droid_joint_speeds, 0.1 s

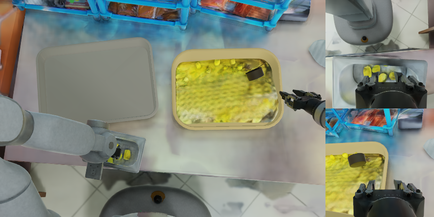R joints -100 -24 29 100 111 -19 -11, 492 -397 103, 50 31 -81, 23 -95 -22, 46. L joints 117 71 -49 -133 3 -2 28, 260 159 47, 0 0 -100, 8 100 0, 39. Camera 154 -21 1353, 20 1 -98, 7 -100 0

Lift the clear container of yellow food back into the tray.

[0.00, 0.00, 0.00, 0.00, 0.00, 0.00, 0.00, 0.55, -0.67, -0.30, -0.14, -0.19, -0.28, -0.55, 0.34, 0.61]
